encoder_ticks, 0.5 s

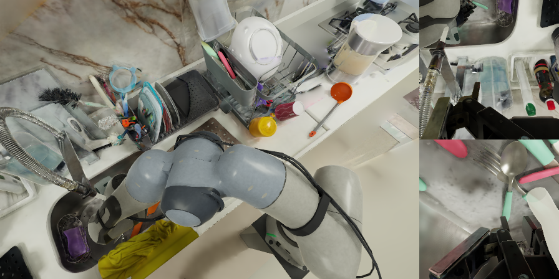R joints 34 65 20 -92 37 184 -58, 486 253 69, 17 47 -87, -86 50 11, 24. L joints 5 -63 5 -159 2 125 9, 346 352 594, 48 2 -88, 2 100 3, 88. Camera 131 -47 1014, 36 -26 -90, -58 -81 0
2437,2787,2270,998,2474,4139,1392,24,2100,1328,2110,242,2070,3467,2150,88

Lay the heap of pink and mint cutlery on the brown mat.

2491,2890,2227,1139,2459,4105,1424,24,2100,1328,2110,242,2070,3467,2150,88
